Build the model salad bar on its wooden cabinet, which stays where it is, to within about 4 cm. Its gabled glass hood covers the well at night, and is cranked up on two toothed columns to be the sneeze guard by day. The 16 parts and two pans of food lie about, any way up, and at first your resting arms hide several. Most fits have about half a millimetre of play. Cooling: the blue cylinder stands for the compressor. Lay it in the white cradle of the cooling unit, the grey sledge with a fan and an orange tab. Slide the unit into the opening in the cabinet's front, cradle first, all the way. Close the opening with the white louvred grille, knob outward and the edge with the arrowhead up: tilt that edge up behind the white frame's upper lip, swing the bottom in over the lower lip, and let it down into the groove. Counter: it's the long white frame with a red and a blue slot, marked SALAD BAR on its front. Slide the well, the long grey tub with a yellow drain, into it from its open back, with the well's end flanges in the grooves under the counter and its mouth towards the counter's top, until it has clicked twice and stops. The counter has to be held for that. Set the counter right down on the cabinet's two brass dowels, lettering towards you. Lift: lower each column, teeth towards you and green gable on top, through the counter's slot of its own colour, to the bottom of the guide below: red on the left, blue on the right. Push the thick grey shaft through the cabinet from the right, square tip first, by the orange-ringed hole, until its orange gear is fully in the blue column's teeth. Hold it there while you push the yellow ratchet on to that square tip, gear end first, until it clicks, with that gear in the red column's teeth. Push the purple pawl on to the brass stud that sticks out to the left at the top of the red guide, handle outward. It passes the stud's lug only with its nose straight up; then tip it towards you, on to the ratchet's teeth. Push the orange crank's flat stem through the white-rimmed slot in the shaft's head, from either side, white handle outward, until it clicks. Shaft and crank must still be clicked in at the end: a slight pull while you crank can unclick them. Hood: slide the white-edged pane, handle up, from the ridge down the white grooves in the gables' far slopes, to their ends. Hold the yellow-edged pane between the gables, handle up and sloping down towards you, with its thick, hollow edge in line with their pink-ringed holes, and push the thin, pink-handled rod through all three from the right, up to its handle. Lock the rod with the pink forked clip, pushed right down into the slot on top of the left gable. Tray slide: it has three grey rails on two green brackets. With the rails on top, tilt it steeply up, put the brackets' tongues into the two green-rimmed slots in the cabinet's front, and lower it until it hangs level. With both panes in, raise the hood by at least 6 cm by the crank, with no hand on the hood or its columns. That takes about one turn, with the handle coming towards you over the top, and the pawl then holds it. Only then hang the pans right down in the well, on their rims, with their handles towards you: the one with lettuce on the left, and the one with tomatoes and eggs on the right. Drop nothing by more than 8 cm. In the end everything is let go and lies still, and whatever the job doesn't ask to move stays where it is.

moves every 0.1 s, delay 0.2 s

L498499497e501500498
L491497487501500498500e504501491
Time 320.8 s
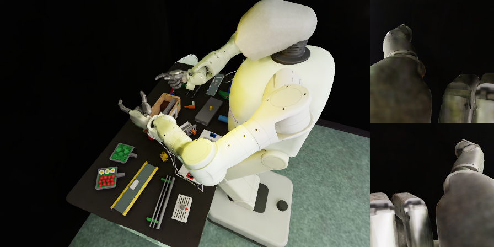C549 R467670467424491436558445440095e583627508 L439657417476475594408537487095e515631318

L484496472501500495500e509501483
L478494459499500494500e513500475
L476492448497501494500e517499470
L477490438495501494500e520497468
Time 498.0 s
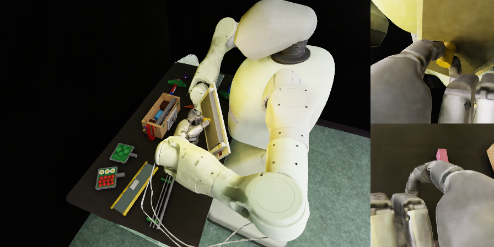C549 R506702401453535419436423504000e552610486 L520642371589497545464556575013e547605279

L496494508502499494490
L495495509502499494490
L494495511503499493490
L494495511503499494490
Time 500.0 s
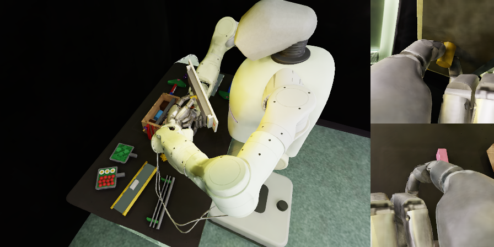C549 R506702401453535419436423504000e551609486 L508635395574453548483556581013e527611293

L495498512502500494490
Re498496497 L497499510501500496490
Re498495497 L496499510501500496490
L495498511502500495490
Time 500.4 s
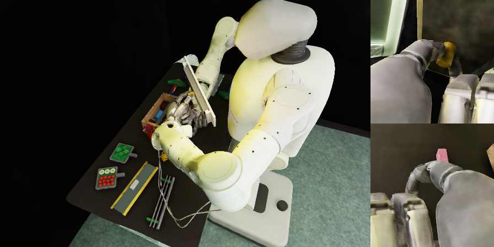C549 R506702401453535419436423504000e551609485 L505634400570446547487555582013e524613297

L495498513502500494490
L495498513502500494490
L497499508501500496490
L497499508501500496490
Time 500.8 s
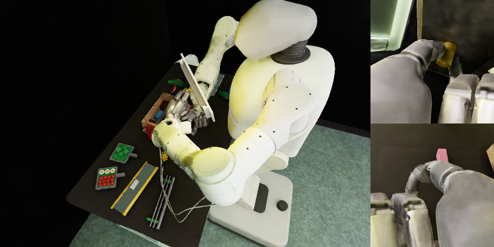C549 R506702401453535419436423504000e551608485 L503634405566440546491554584013e521614300

L496498512501500495490
L496498513501500495490
L495498513502500495490
L497499508501500496490e498508506
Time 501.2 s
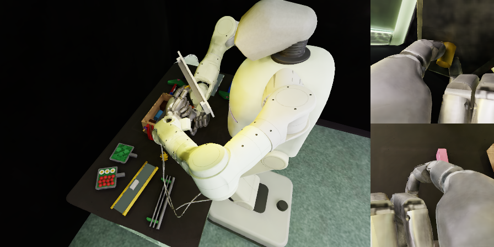C549 R506702401453535419436423504000e551608485 L502633409562436545494554584013e518615304

L497499508501500496490e499508505
L495499511501500495490
L496498513501500494490
L496498513502500494490
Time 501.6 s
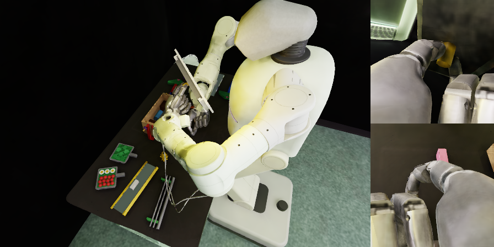C549 R506702401453535419436423504000e551608485 L500633414557431544497553585013e516618307

L497499508501500496490
L498499507501500496490
L496498509501500496490
L497499510501501496490
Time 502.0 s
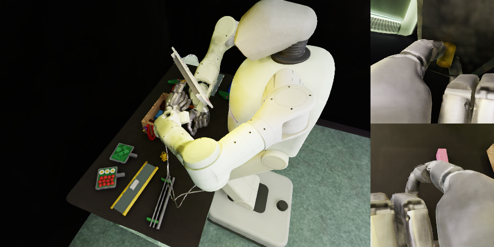C549 R506702401453535419436423504000e551608485 L498632418552427544501552586013e514619311

L497499509501501496490e500509506
L498499507501500496490e501510504
L498499506501500497490
L498499505501500498490
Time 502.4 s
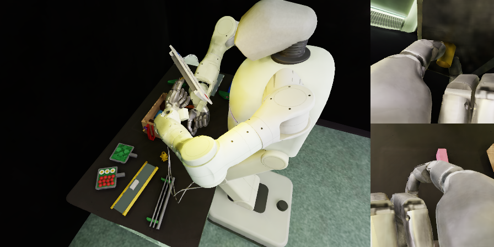C549 R506702401453535419436423504000e551608485 L497632422548423542504551586013e513621314

L498499505501500498490
L498499505501500497490
L498499504
L498499504500500498490e502508501
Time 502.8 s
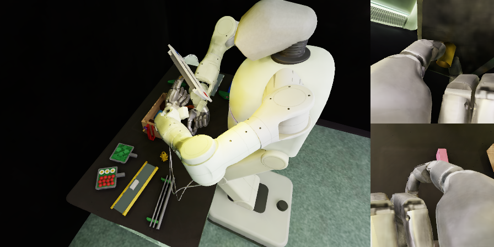C549 R506702401453535419436423504000e551608485 L496632425546421542506550587013e513623316

Re498496497 L499499504e502509501
Re498496497 L499500503501500498490
L499499503
L499499503501500498490
